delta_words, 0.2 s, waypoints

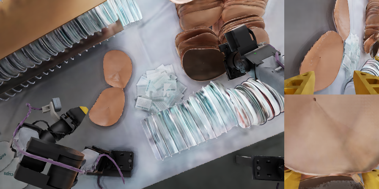R 159 863 309, -15 93 35, 26 38 -89, 71. L -365 828 130, 53 55 65, 58 -79 19, 42. Camera 932, -17 96 22, 98 17 0

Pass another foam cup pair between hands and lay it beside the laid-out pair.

R left 14 up 62 tipaway 3 ccw 5 close 13 L right 35 up 22 away 15 tipright 3 close 1
